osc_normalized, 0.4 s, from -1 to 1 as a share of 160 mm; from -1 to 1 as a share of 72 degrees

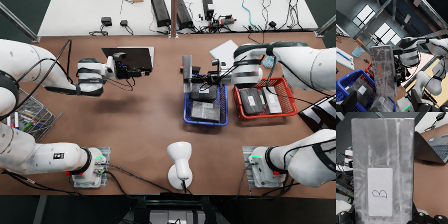R 410 -53 246, 12 96 -25, 61 -27 -75, 78. L 434 137 289, -1 -100 0, -70 0 71, 88. Camera -11 34 933, 32 2 -95, 0 -100 -2

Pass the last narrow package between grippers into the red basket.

[-0.023, -0.285, -0.012, -0.078, 0.026, -0.026, 0.14, -0.003, 0.005, 0.004, 0.000, 0.000, 0.000, -0.99]
